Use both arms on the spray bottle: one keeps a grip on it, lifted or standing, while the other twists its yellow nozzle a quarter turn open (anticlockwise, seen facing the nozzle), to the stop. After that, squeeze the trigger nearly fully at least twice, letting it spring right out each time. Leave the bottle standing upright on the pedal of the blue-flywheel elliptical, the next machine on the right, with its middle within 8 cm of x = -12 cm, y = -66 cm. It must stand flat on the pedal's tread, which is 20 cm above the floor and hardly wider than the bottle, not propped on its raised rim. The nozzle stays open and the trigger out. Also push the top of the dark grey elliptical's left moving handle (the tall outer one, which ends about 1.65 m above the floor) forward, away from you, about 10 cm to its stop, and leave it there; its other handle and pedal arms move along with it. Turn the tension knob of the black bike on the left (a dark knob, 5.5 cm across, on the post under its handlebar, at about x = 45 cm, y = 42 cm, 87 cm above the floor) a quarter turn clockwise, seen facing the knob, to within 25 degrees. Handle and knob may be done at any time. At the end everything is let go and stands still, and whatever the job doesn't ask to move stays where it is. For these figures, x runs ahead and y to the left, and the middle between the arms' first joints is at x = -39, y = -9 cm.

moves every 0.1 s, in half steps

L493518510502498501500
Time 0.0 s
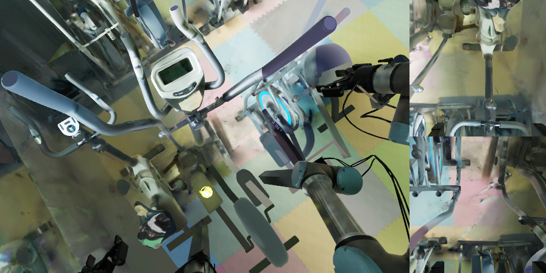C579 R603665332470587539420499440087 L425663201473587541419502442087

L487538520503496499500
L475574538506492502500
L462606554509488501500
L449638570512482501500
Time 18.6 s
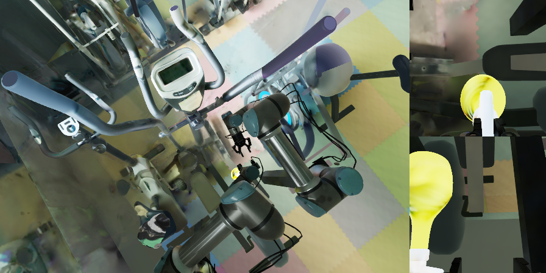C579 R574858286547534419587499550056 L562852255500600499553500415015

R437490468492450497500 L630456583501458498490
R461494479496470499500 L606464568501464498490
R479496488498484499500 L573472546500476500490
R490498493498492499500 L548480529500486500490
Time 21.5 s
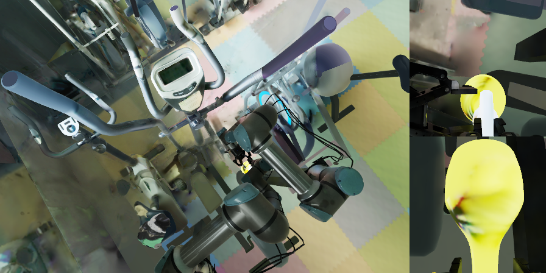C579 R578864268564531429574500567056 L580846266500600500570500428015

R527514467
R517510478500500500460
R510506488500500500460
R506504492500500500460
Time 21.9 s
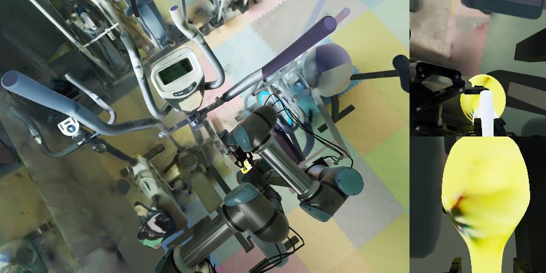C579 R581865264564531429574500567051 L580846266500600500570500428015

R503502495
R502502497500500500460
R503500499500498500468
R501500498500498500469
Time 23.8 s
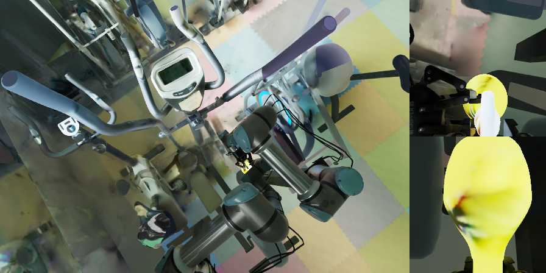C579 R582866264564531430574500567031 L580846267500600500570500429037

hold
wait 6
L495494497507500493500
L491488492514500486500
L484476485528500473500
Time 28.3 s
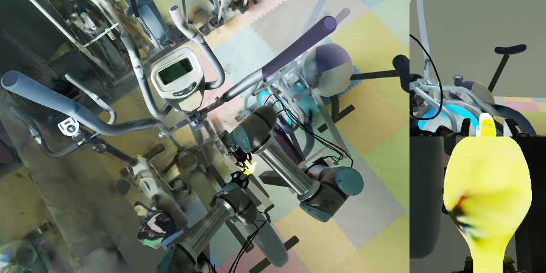C579 R582866264564531430574500567031 L572844258571500570570500429034

L507496504
L505496503500500500469
L504498501500500500484
L504498501500500500485
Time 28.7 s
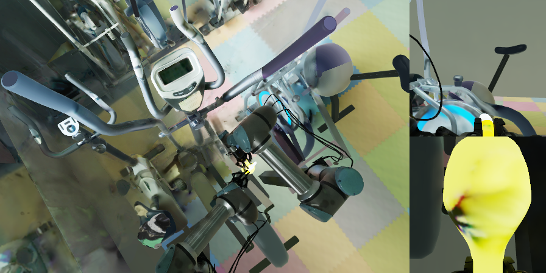C579 R582866264564531430574500567031 L572844258571500570570500429015

L503498499500500500485
L503498499500500500485
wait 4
L502498501486500486490
L502498501471500471490
L503498499444500444490
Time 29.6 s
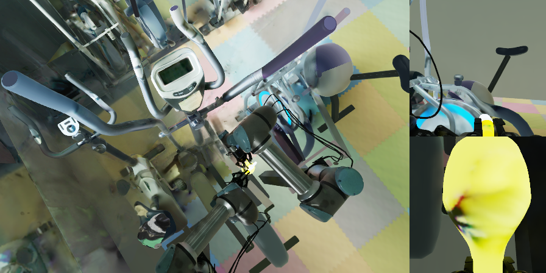C579 R582866264564531430574500567031 L572844259571500571571496429015

L503500499420500421490
L501500498400500400490
L501500498388500387490
L501500498380500380490
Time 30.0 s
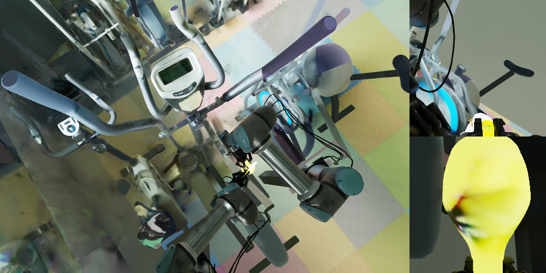C579 R582866264564531430574500567031 L572844259571500571558443442015

L501500498377500378490
L501500498386500386490
L500500500395500394490
L500500500413500414490
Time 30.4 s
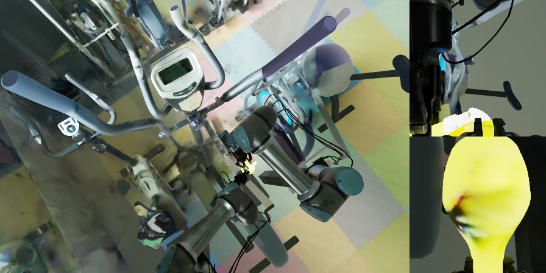C579 R582866264564531430574500567031 L572844259571500571520404480015

L501500498431500430490
L501500498454500453490
L500500500471500471490
L500500500484500485490
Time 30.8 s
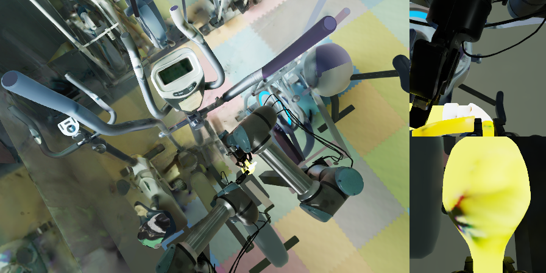C579 R582866264564531430574500567031 L572844259571500571498400502015

L501500498491500492490
hold
hold
hold
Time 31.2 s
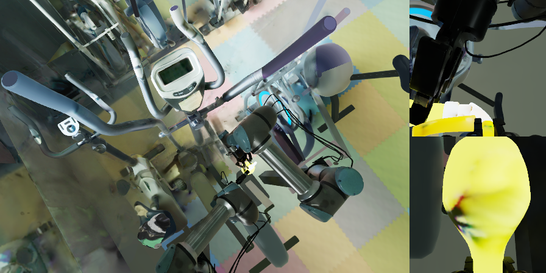C579 R582866264564531430574500567031 L572844259570500571495400505014

hold
L501500498500502500514
L501500498500502500513
L503500499500502500513
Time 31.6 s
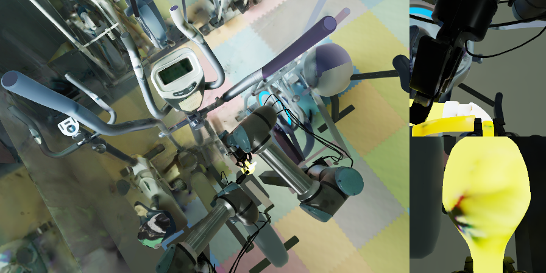C579 R582866264564531430574500567031 L572844259571500571495400505015

L502500501500500500513
L502500501500500500513
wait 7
L491500492
L484500485
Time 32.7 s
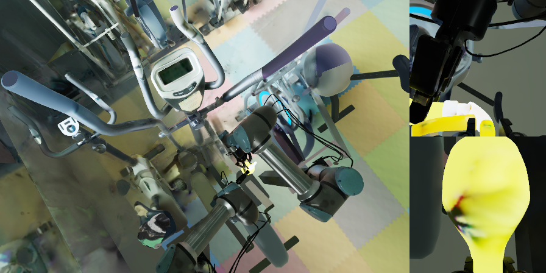C579 R581866264564531430574500567031 L572844258571500571495400505027

L469508470
L458514458502500501500
L464544464505500503472
L476568475508500506472
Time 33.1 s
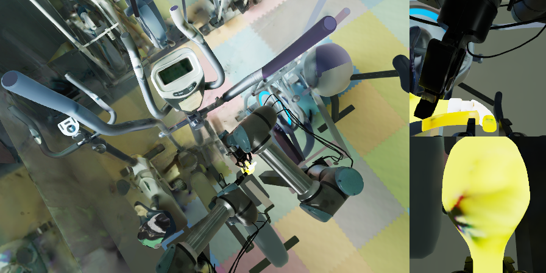C579 R581866264564531430574500567031 L569846255571500571495400504027

L489584488510500507472
L498590496510500507490
L502580501508500506479
L502568501507500504494
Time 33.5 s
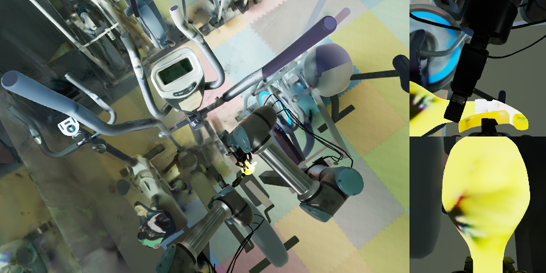C579 R582866264564531430574500567031 L568855254571498571497400500000

L502548501505500503500
L500530500
L498518499
L498510499
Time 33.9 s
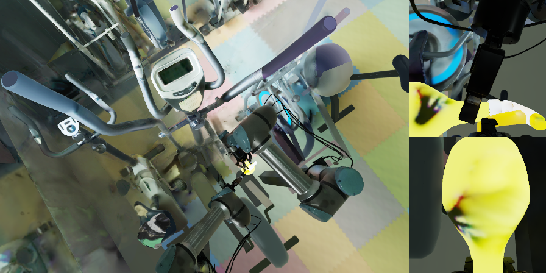C579 R582866264564531430574500567031 L569860255571498571498400499000

L497506498
L497504498
L497504498
hold
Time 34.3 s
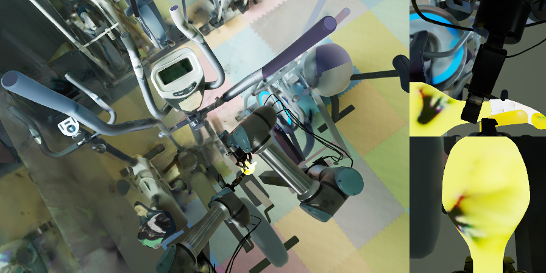C579 R582866264564531430574500567031 L568860254571498571498400499000

hold
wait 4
L503500502494498501500
L505500503488496499500
L511502509488496499500
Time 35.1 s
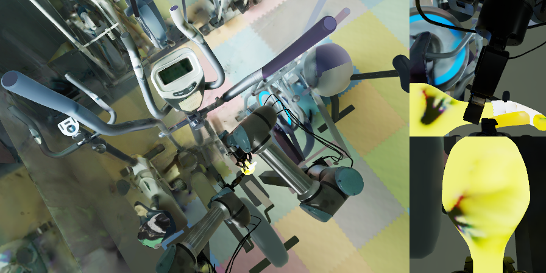C579 R582866264564531430574500567031 L568861254570499571499400500000

L519504515491498499500
L522506517
L523508520
L523506520
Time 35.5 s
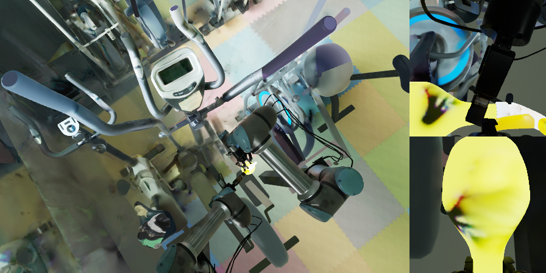C579 R582866264565531430574500568031 L570862256570502572499400504000

L523506520
L519504518
L517502514
L512502510
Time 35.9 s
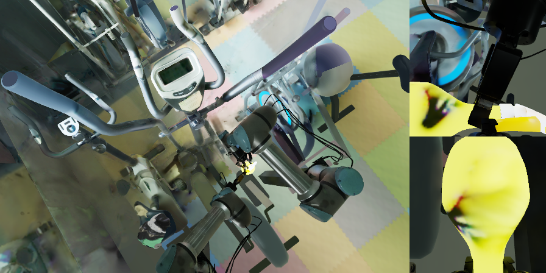C579 R582866264565531430574500568031 L572862258570502572499400504000

L510500507
L507500504
L505498503
L505498503
L505498503
L505498503
L505498503
L508500506
L511500509
